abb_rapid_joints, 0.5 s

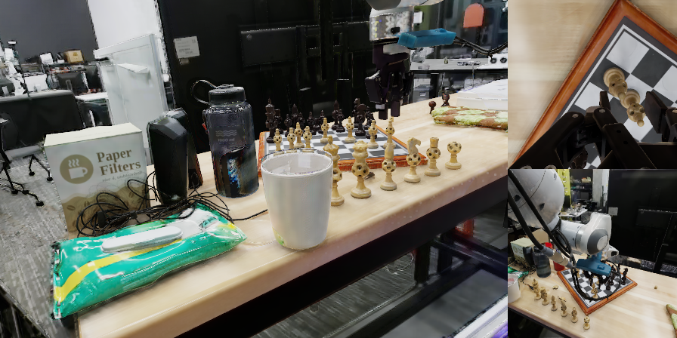R joints -5 -12 -6 -140 -1 128 -10, 443 -83 105, -2 0 -100, 1 100 0, 40. Camera -72 584 266, 83 -46 -33, -51 -85 -9
MoveAbsJ [-4.7,-12.3,-5.8,-140.4,-1.0,127.9,-9.6], vmax, fine, tool0;
g_MoveTo 39.6;

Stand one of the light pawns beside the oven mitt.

MoveAbsJ [-4.8,-9.5,-6.2,-143.5,-0.8,134.9,-10.5], vmax, fine, tool0;
g_MoveTo 38.8;
